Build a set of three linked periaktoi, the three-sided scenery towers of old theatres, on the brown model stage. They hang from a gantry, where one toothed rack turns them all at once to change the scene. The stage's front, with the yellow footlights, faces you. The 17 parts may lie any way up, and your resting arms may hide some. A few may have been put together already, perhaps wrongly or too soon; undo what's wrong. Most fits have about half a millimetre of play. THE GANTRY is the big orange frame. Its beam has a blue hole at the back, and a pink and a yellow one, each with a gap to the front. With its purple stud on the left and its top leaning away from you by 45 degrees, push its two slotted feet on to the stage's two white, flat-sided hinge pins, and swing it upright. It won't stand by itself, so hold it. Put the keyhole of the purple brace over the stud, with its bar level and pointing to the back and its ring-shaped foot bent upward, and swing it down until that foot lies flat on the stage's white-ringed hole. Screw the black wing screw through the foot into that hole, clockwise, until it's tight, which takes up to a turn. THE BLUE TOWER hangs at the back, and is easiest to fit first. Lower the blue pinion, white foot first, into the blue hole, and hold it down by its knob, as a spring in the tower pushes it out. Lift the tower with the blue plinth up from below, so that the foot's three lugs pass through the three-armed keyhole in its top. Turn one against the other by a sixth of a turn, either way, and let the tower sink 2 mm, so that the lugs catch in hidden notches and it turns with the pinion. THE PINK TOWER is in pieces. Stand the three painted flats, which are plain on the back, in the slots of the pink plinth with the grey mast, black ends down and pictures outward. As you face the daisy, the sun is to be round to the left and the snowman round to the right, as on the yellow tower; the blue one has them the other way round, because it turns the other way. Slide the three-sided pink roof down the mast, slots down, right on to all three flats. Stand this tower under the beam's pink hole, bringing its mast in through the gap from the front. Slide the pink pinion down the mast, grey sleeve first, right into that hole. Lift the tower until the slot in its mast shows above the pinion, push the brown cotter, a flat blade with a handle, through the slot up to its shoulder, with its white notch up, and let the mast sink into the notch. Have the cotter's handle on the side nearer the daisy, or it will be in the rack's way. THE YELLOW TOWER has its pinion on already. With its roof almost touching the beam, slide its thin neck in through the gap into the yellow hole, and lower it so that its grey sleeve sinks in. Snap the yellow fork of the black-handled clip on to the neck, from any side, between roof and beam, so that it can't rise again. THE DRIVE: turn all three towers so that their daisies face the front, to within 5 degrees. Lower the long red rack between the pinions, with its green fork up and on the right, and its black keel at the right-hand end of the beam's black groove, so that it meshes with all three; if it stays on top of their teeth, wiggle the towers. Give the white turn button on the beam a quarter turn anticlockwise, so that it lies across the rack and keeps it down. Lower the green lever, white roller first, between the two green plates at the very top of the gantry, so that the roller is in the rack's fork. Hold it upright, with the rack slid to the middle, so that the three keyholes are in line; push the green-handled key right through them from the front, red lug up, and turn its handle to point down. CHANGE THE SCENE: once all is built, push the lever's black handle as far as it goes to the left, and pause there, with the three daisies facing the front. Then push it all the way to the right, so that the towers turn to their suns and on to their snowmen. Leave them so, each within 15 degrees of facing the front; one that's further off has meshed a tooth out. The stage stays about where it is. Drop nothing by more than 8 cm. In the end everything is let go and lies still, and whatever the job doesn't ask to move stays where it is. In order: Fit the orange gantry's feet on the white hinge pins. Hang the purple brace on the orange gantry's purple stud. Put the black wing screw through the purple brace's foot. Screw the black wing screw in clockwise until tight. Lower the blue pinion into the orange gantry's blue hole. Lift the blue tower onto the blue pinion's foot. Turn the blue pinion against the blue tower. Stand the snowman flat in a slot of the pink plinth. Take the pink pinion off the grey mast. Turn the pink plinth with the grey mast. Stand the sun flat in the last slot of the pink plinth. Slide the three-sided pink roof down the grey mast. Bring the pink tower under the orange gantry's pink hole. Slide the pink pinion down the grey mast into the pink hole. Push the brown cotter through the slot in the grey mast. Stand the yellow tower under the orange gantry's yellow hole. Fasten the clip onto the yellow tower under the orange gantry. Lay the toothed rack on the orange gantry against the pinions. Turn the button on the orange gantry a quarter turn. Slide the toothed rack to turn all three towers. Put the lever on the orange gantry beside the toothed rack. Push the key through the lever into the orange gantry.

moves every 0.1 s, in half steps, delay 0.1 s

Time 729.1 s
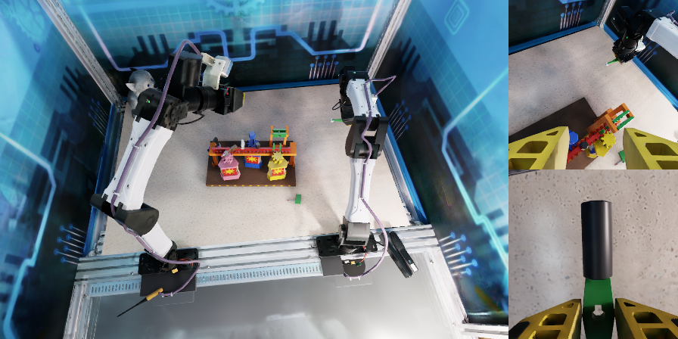C563 R591734423532595507499507400019 L484645378563554556577467445033

R418452545529462511490 L511518491
R428456544527466510490 L509512491
R422448546529464511490 L505506492
R418446543529460511490 L500496496
R427454536527466510490 L498494496
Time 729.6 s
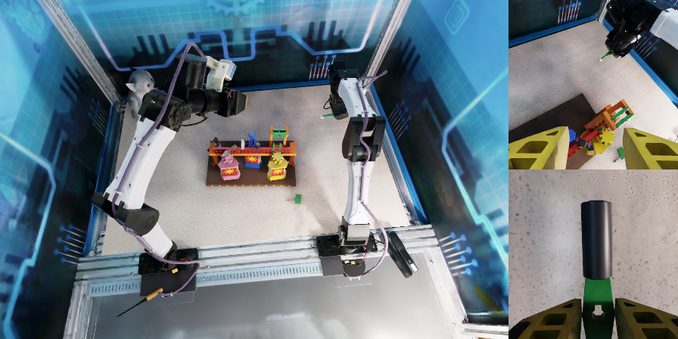C563 R579727426528594521519516403019 L485648378563556554577467445033

R421446535529464511490 L498494496
R417440537531460511490 L498494496
R425446534529466511490 L498494496
R417440533531462511490 L498494496
R413438531533460511490 L498496496
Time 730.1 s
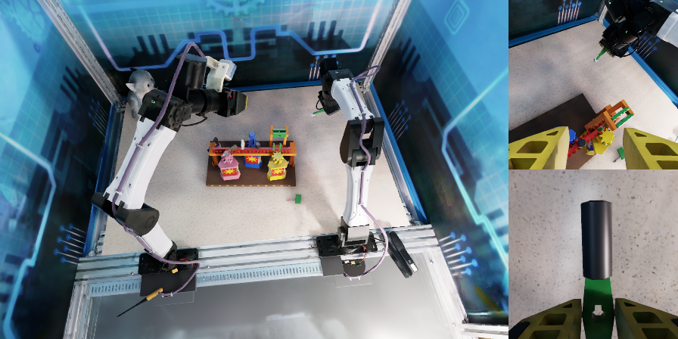C563 R568720428521592534538524411019 L485648378563556554577467445033

R421444527529464511490 L498494496
R415436527533462511490 L498494496
R412432525535460509490 L498496498
R420440521531464509490 L498496498
R414432521533462509490
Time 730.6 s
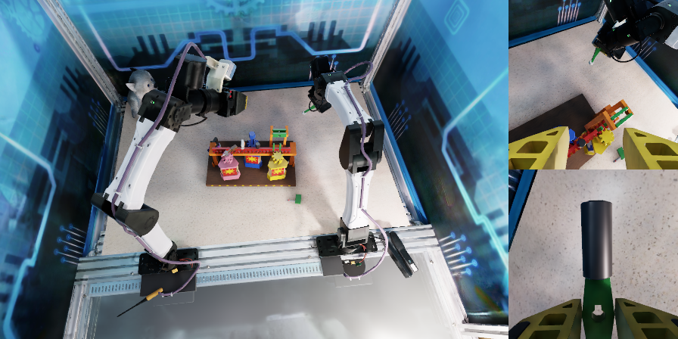C563 R556713428513588546555532423019 L485647377563556554577467445033

R410426518537460511490
R420436515533464511490
R415428513535462511490
R411420512539460509490
R419430509535462511490
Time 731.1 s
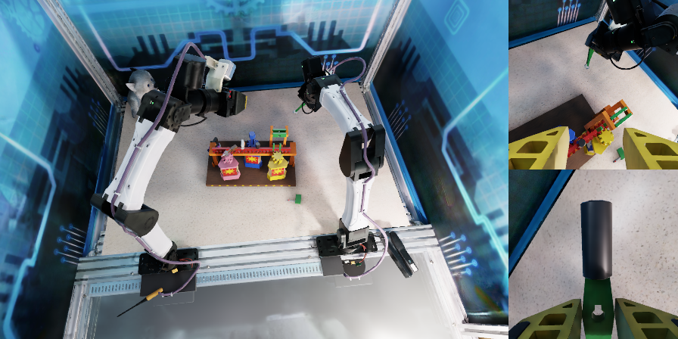C563 R544706426504583556569538439019 L485647377563556554577467445033

R413424505537460511490
R411418503539458511490
R419424503537464511490
R414418497539462511490
R410412492541460512490
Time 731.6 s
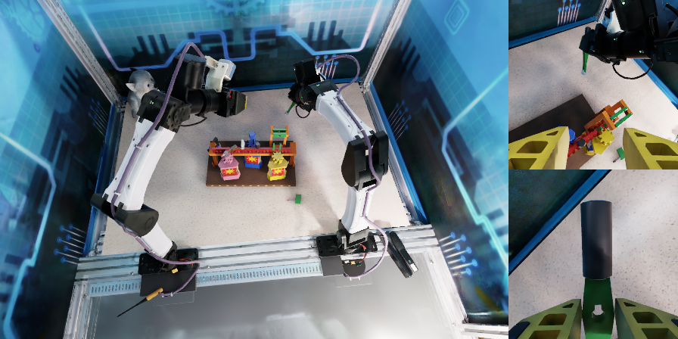C563 R533698423493576565580543459019 L485647377563556554577467445033

R420420493537462511490
R417414489541460512490
R415410485543460512490
R423418485539464511490
R419410481543462512490
